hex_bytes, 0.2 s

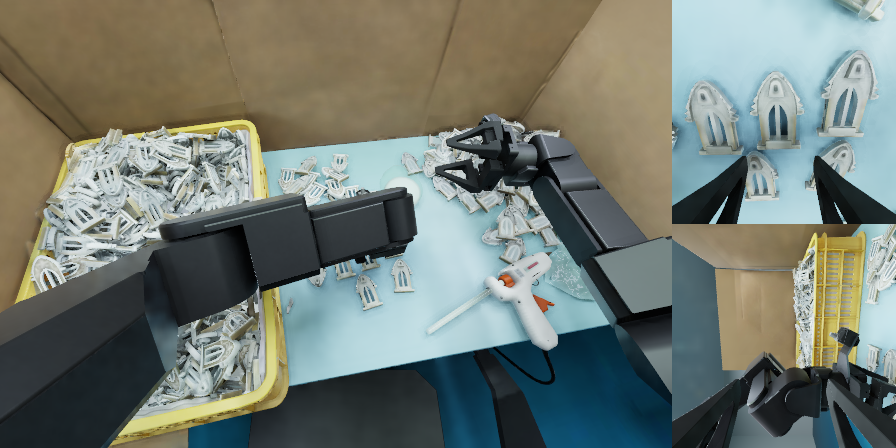R 192 392 362, -100 1 8, 1 100 0, 66. L 76 585 263, 0 100 -2, 97 0 24, 52. Base. Camera 635, 0 86 50, 100 1 0

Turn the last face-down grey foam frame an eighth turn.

8008008008008008005758387936727E48BC964786800800800
